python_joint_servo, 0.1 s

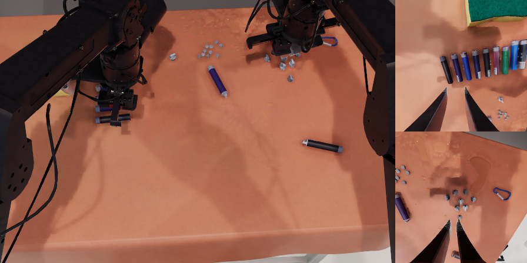R joints 14 134 117 -64 -1 0, 476 -191 63, 10 3 -100, 23 -97 0, 9. L joints -29 131 111 -68 -8 -112, 404 102 59, 5 10 -99, 99 -13 4, 26. Camera -31 -9 850, 42 -2 -91, -4 -100 0
right.servo_j([0.250, 2.333, 2.033, -1.110, -0.012, 0.002])
right.gripper.move(0.009)
left.servo_j([-0.499, 2.281, 1.940, -1.186, -0.135, -1.962])
left.gripper.move(0.026)

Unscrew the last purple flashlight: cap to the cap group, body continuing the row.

right.servo_j([0.158, 2.110, 1.731, -0.910, -0.011, 0.003])
right.gripper.move(0.008)
left.servo_j([-0.580, 2.375, 2.107, -1.122, -0.078, -1.565])
